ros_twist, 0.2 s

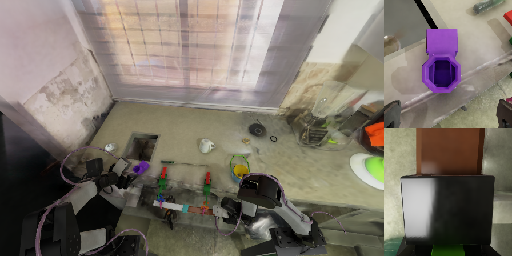R 146 -124 -170, 19 32 -93, 98 -12 16, 32. L 300 366 82, 55 -46 -69, -62 -78 3, 73. Camera -79 64 875, 64 -3 -77, -4 -100 0

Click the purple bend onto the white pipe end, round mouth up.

right_twist: {linear: {x: 0.000, y: 0.000, z: 0.000}, angular: {x: 0.00, y: 0.00, z: 0.00}}
right_gripper: {position: 0.021}
left_twist: {linear: {x: 0.054, y: -0.028, z: -0.070}, angular: {x: 0.12, y: 0.10, z: 0.06}}
left_gripper: {position: 0.074}
